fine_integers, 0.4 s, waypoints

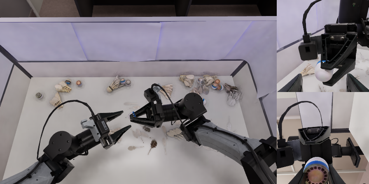R 314 -1 202, -14 99 3, -5 3 -100, 24. L 302 35 211, 49 -87 0, -87 -49 -4, 51. Camera 142 -10 763, 43 -1 -90, -1 -100 0
31422,-63,20231,-15392,-757,1452,2400,30232,3526,21145,15597,-9624,16079,5088

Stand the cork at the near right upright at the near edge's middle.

31758,232,21703,-15076,-1217,845,1823,31733,2161,21593,15816,-9023,16603,4997
